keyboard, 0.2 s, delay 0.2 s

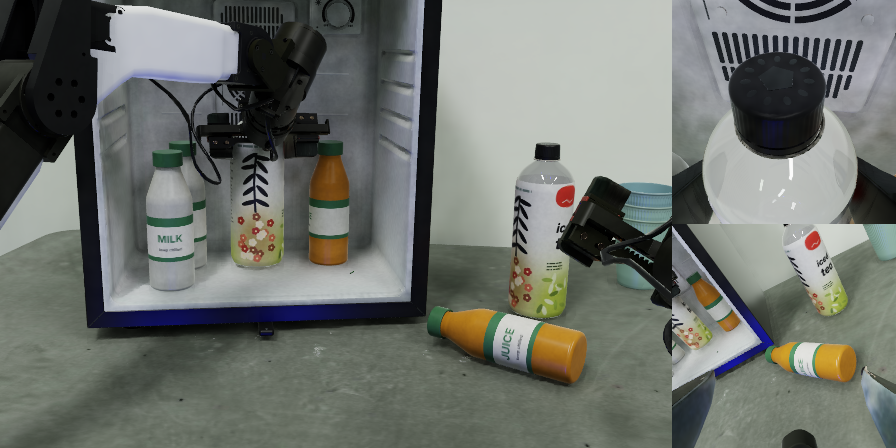R 229 169 541, -11 22 97, 86 51 -2, 88. L -109 147 968, -24 51 83, 96 2 27, 66. Camera 346, 0 25 97, 100 0 0

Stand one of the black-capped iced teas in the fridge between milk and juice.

L> r1 z22
